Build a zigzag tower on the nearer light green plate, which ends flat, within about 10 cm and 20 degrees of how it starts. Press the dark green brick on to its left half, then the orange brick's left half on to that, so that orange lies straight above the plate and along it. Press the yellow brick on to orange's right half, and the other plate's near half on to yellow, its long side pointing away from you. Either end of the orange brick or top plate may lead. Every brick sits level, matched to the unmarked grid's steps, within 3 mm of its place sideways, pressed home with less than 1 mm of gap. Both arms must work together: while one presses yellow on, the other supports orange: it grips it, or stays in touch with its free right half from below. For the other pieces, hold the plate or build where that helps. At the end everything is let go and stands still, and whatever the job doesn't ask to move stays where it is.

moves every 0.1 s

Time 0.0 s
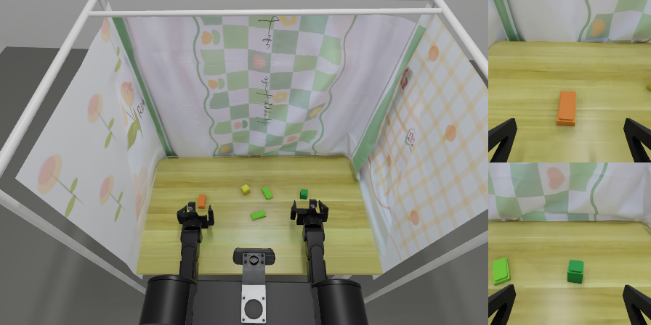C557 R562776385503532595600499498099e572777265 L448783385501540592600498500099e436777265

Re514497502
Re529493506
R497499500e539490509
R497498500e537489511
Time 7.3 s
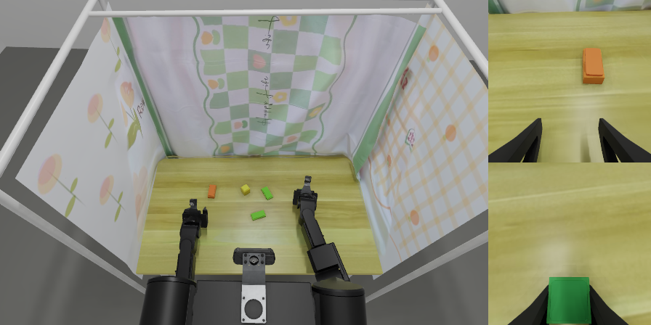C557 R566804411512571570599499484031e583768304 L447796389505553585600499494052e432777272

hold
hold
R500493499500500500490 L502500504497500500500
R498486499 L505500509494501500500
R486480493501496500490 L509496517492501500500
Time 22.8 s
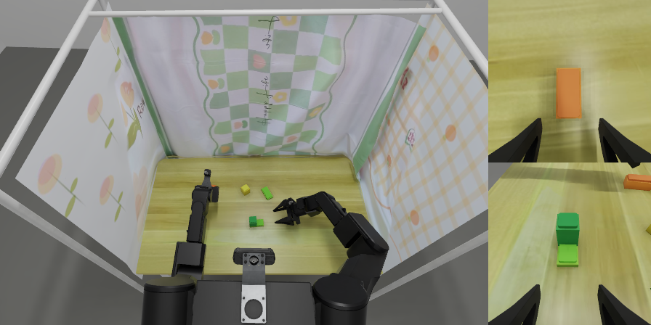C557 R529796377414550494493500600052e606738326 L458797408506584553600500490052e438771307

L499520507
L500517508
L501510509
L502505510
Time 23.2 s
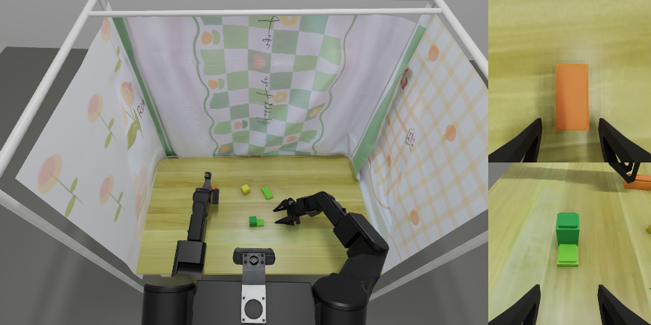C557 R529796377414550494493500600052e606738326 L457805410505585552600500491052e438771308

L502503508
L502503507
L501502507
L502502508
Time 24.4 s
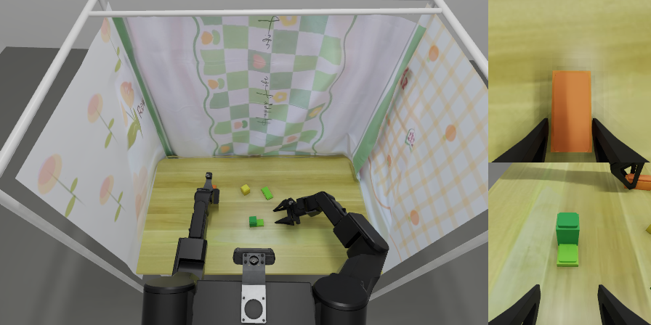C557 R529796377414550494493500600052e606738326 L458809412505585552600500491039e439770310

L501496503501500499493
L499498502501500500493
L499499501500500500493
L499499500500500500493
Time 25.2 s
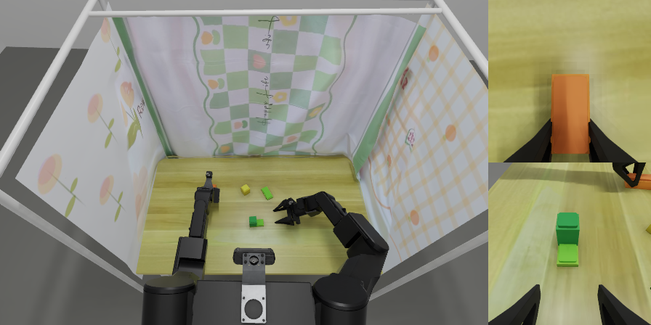C557 R529796377414550494493500600052e606738326 L458808413505585553600499491029e439770311

hold
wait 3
L500493499500501500490
L501486498
L507479495501507500490
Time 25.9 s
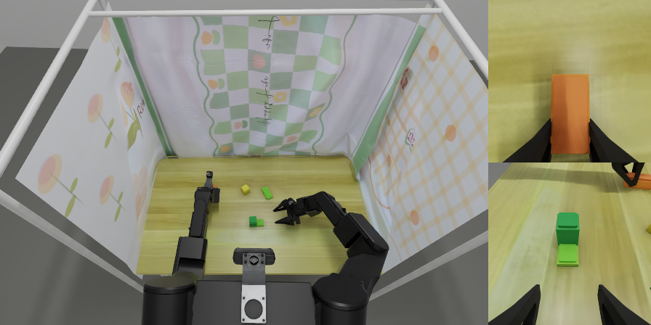C557 R529796377414550494493500600052e606738326 L459806412507586550599498488030e439770311

L514474491503512500490
L516478487503516501490
L513488482502517501490
L510494480501517502490
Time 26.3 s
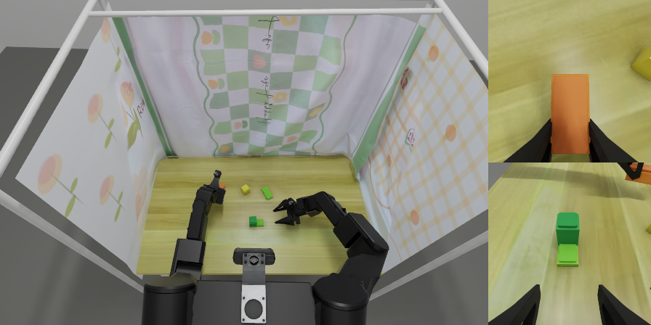C557 R529796377414550494493500600052e606738326 L469799407521585549594497465029e436770309

L513494480501518502490
L515492481501518502490
L515492481501518502490
L515493481501518502490
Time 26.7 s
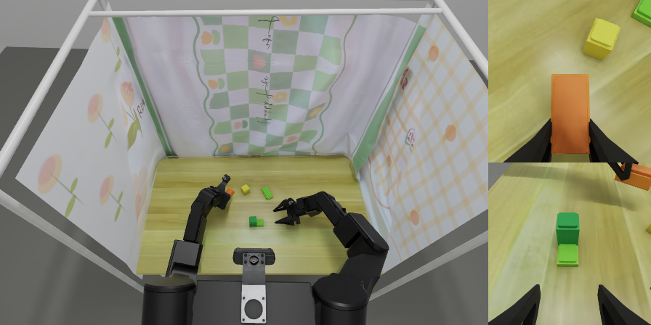C557 R529796377414550494493500600052e606738326 L477795400533584542581498441029e432770308

L515494481501518502490
L515494481501518502490
L515493482501518502490
L515492482501518501490
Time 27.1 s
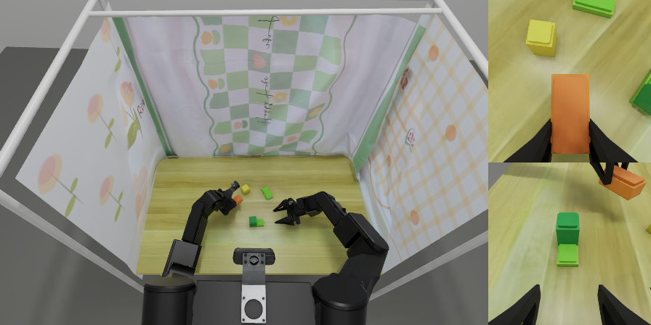C557 R529796377414550494493500600052e606738326 L486794391543585531562497422029e429768309

L515490485502518501490
L515488486502518502490e484488513
L516489485502518502490e483486515
L514491485502518503490
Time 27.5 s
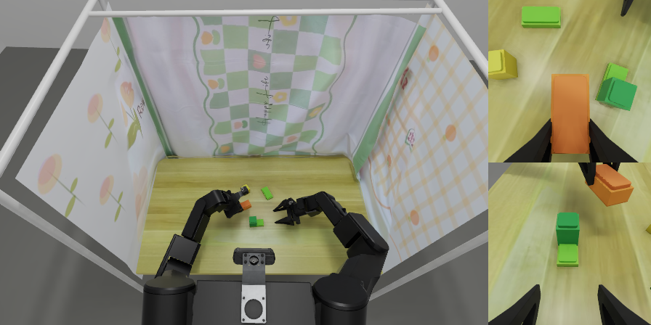C557 R529796377414550494493500600052e606738326 L494790385550584520540498408029e426765314

L515492484501518501490
L517492484501518501490
L515494486501516502490e490484519
L508497492501510501490e487484516
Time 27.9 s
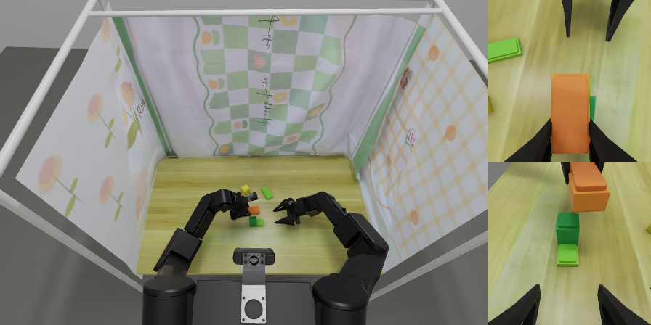C557 R529796377414550494493500600052e606738326 L503786378555583508516499401029e425761320

L501505495501507503490
L502509495500504502490
L506509494499504502490
L507506495500504501490e498494508
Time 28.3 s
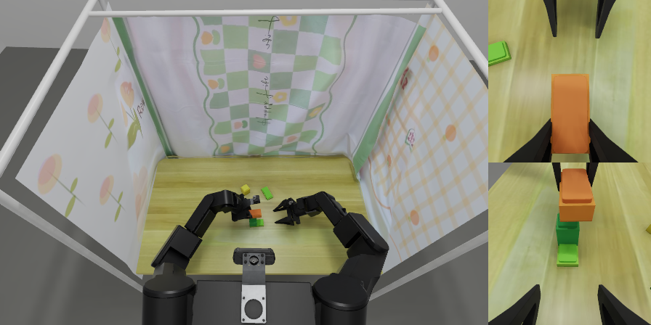C557 R529796377414550494493500600052e606738326 L505788376554584505510499400029e424759323

L507505498e497493508
L503506499
L498509500
L498510499
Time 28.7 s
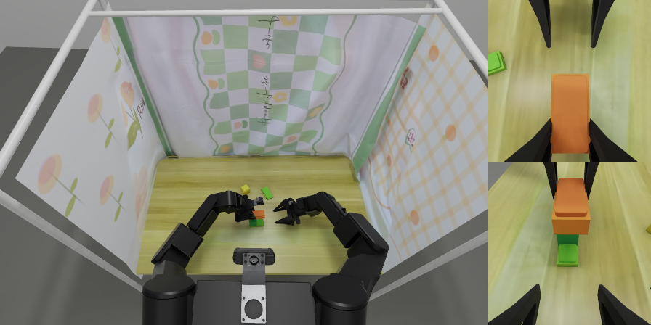C557 R529796377414550494493500600052e606738326 L508789376554584504507500400029e424758324

L500509498
L502509498
L500507498
L501505497
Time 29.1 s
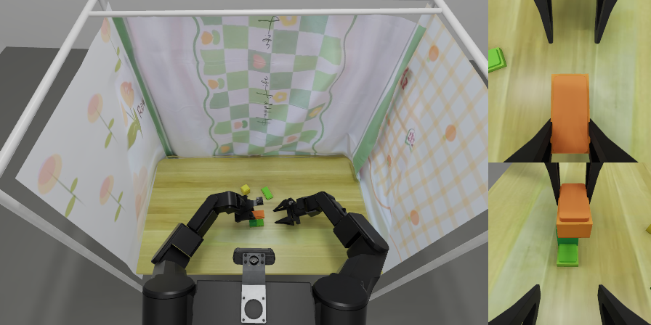C557 R529796377414550494493500600052e606738326 L507790376554584505508501400029e424758324

L501504497
L502504497
L501504497
L501504497
L502503497
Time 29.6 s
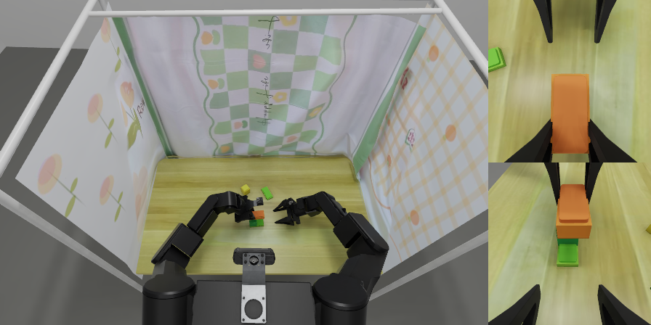C557 R529796377414550494493500600052e606738326 L507791376553584505508501400028e424758324

L501503497
L501501498
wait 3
L499501499
L497503498
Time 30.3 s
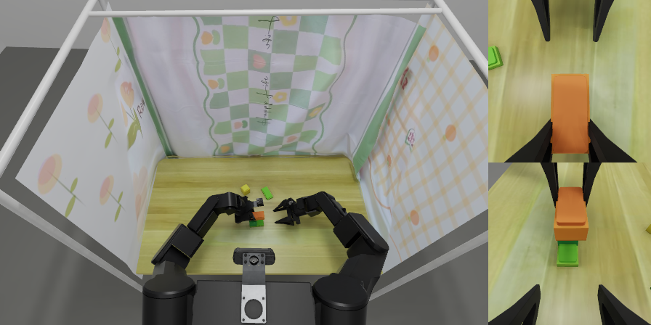C557 R529796377414550494493500600052e606738326 L507791375553584505508500400028e425758324

L497504498
L497505498
L497505499
L498505499
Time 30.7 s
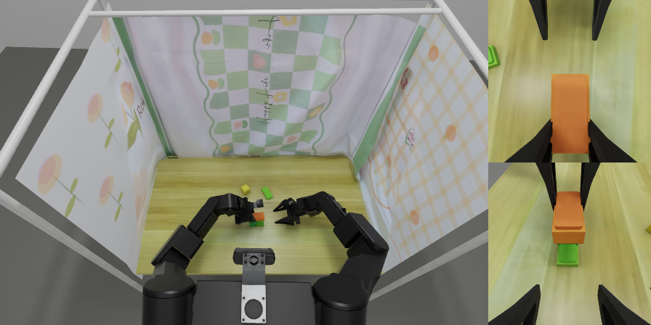C557 R529796377414550494493500600052e606738326 L508793375554584505508500400028e424759323

L499505499
L499504499
L500503499
L500502499
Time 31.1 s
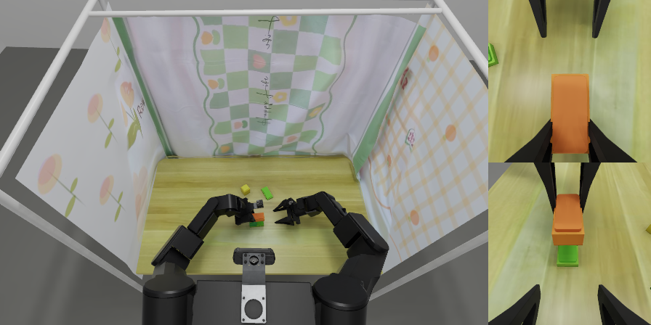C557 R529796377414550494493500600052e606738326 L507794375553584505508500400028e425759323

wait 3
L498502499
L497502499
L497502500
L497501501
L497501501
L497500501
L497501501
L497500501
L497501501
L498500501
hold
hold
L498500501
L497500502
L497500501
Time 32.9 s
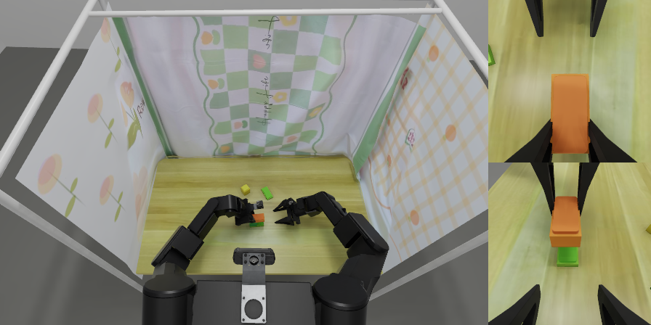C557 R529796377414550494493500600052e606738326 L507794374554584504508500400028e425759323

L498500501
L498500501
L498500501
L498500501
L498500501
L498500501
L498500501
L498500501
L498501500
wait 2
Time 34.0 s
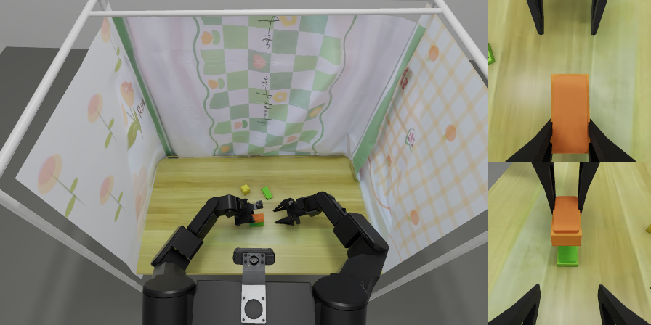C557 R529796377414550494493500600052e606738326 L507794374554584504508500400028e424759323

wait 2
L500501501
L499502501
L498504500
L498504499
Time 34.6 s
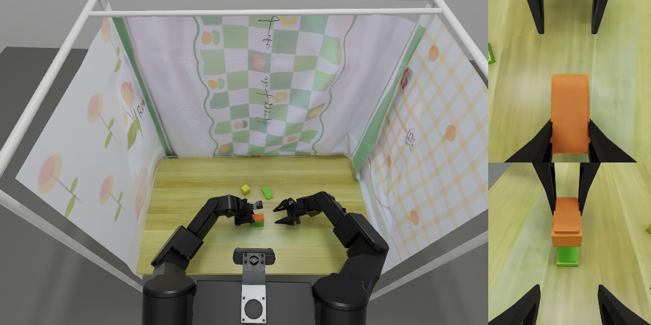C557 R529796377414550494493500600052e606738326 L507795375554584505508500400028e424759323

L498505499
L497507498
L496509497
L496511496
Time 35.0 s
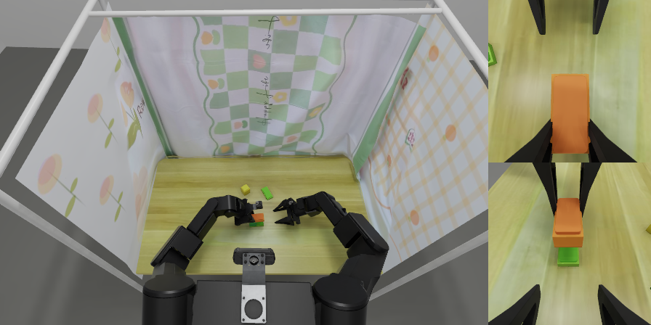C557 R529796377414550494493500600052e606738326 L507795375555583506508502400028e424759322

L495513495
L494515494
L495512495
L495512494497499502490
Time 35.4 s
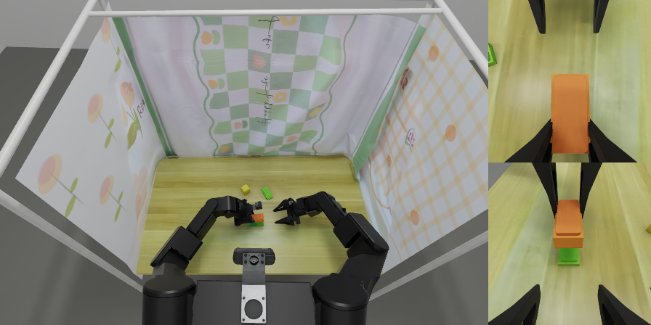C557 R529796377414550494493500600052e606738326 L507796375556583506507502400028e424759322

L495512494497499502490
L495512494497499502490
L496509495497499502490
L497506496497499502490
L500502497
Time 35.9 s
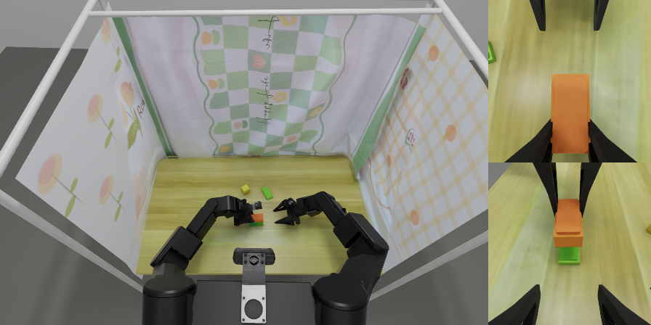C557 R529796377414550494493500600052e606738326 L506796375554584506508501400028e424759322

L502499499
L502500499
L503500499
L504500499
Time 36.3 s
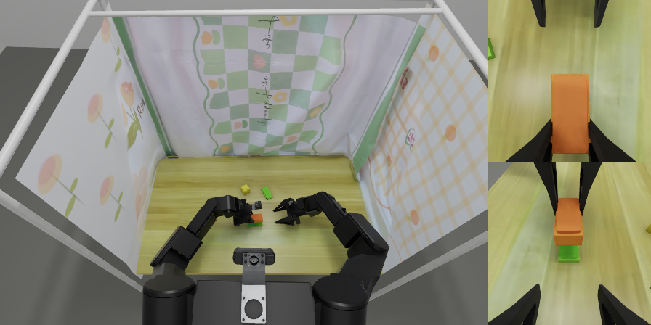C557 R529796377414550494493500600052e606738326 L506796375553584505508501400028e424759322

L504500499
L504500499
L504500499
L503500499
L502500499
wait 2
R498499500500500503500 L501500499500501500521
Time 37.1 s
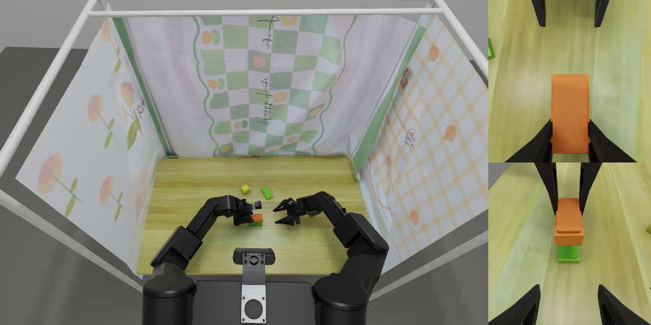C557 R529796377413549494493500600052e606738326 L506796375553585505508500400030e424759322

R496498500499500506500 L501500499500501500521
R492500498499499510500 L499491501500500499516
R487501498498499513500 L498477503
R478504496497499513500 L492471515503496499500
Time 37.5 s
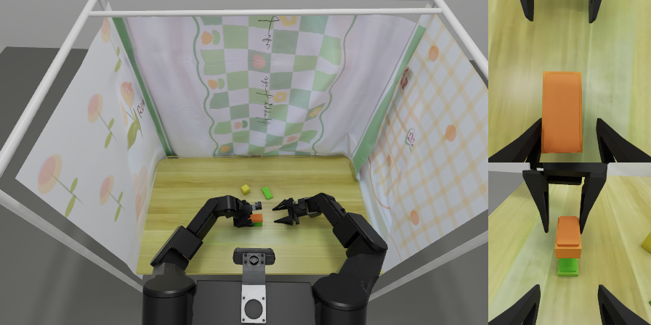C557 R527794377406534493492499600052e604738327 L505796373552585501509496400048e424759323

R471504496498499512500 L490467527504492499500
R477505495498499508500 L489471528504492499500
R482508494498499503500 L489479531504491499500
R484510494 L488487535503488499500e496490511
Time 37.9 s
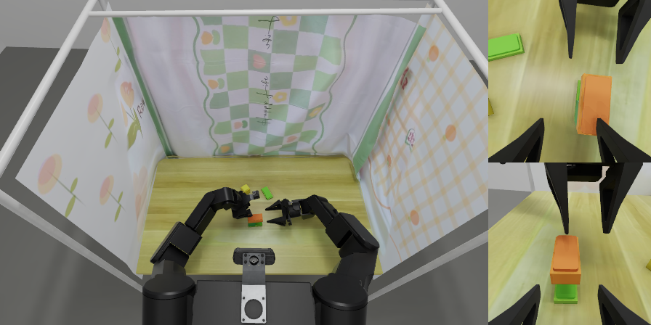C557 R520794377404525493492499600052e600741329 L503789383552585509521497402048e424757325

R482508495 L488490537502488500500e498489513
R485505495 L486494540503488501500
R491503497 L487500540502487500500
R496502498 L489502534501488500500
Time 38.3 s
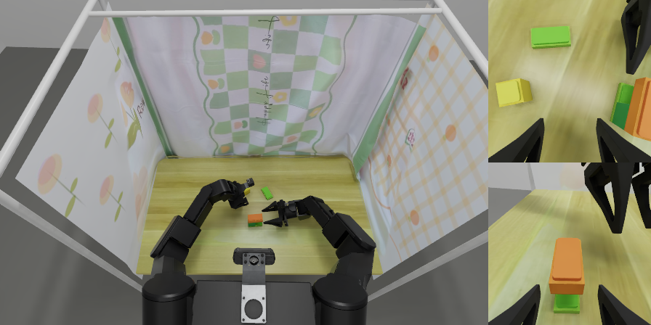C557 R517795376404526492491499600052e598742329 L497790396548586518538498408048e424754329

R496502498 L495500530501490500505
R496502497 L501497526502492498505
R496502497 L501498523502493499500
R497501498 L499498519502494499500
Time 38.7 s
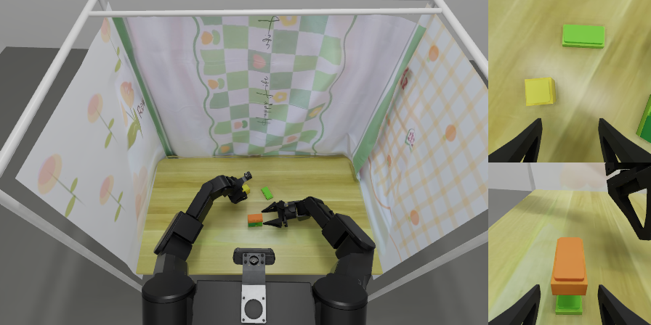C557 R516796375404525492491500600052e597743329 L496793405546586524548498412052e427752332

L500496517502496499500
L501494515502497499500
L502493514502497499500
L503493513502497499500
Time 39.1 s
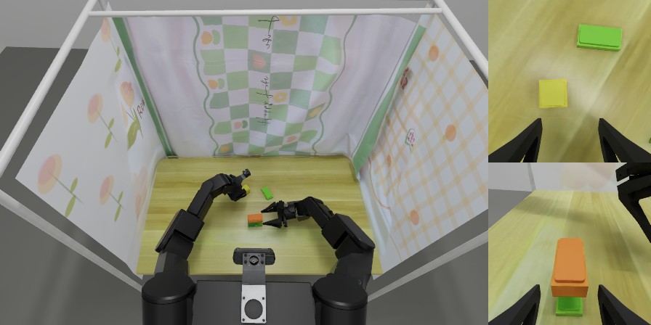C557 R516796375404525492491500600052e597743329 L495794408544586526553498415052e428752333

L503494512502497499500
L503493512503498499500
L503492511503498499500
L503491509
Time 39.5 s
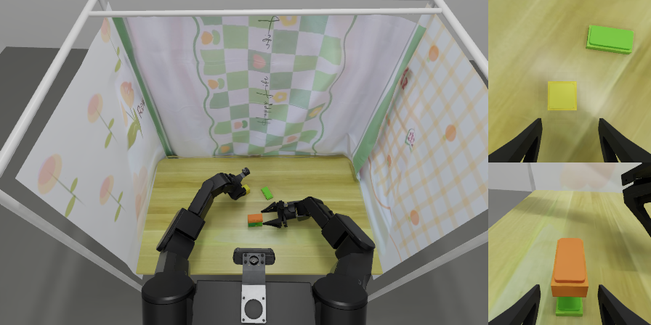C557 R516796375404525492491500600052e597743329 L494795410543586527556498417052e429751334

L505490507
L505489506
L505489506
L505489506503501499500
L505489506503501499500
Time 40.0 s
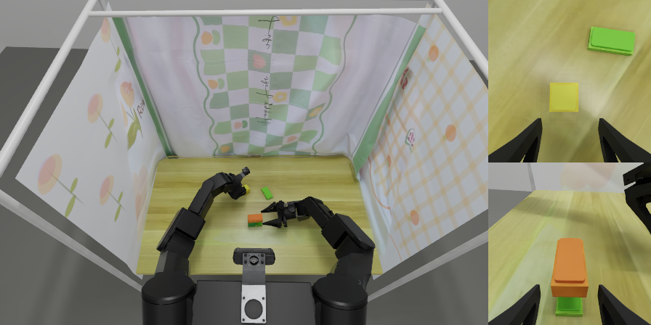C557 R516796375404525492491500600052e597743329 L494795411543586528556499417052e429751334

L504491505
L503495502
L501498500
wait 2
R498502500 L504507503
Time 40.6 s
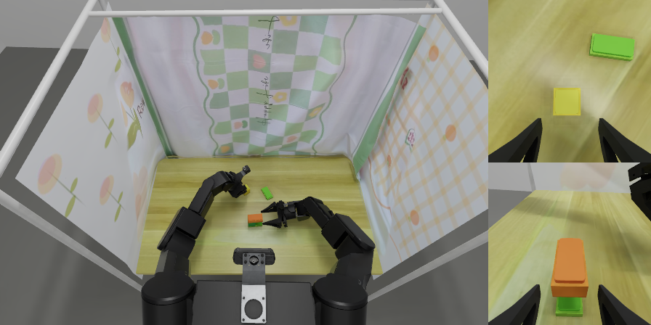C557 R516796375403525492491500600052e597743329 L495793413544585530556500417052e430750335

R496503500 L507514507
R495504499 L507519507
R497504498 L504520505
R498505498 L501519502
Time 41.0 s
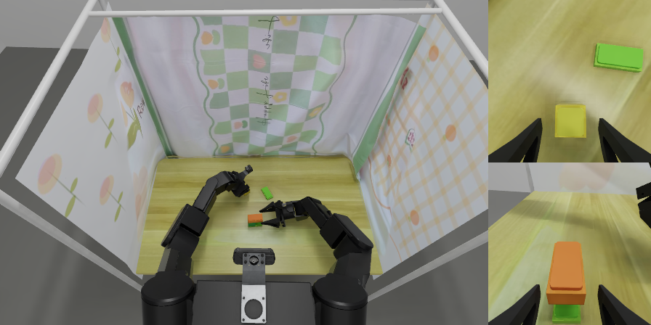C557 R514796376403524492492499600052e596743329 L498797416545584531556500417052e433749337

R499505498499500500500 L501516501
R499505497 L501512501
R500505496500500499495 L501510502
R501505496500500499495 L501510501
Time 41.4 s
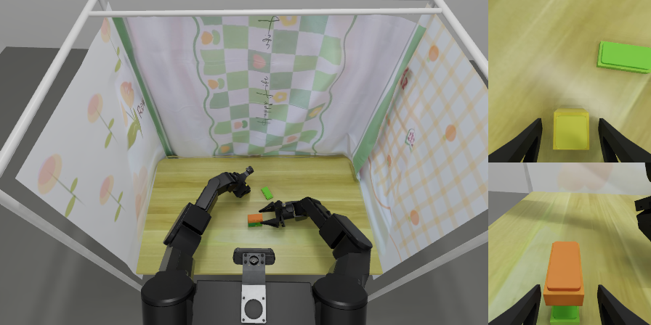C557 R513797376403524493493499600050e595744329 L499801417545584530556500417052e435749339

R501504496500499499493 L501511501
R502502498500499499493 L502512500
R501501499500500499493 L500509500
R501500500500500500493 L499506499498500501495
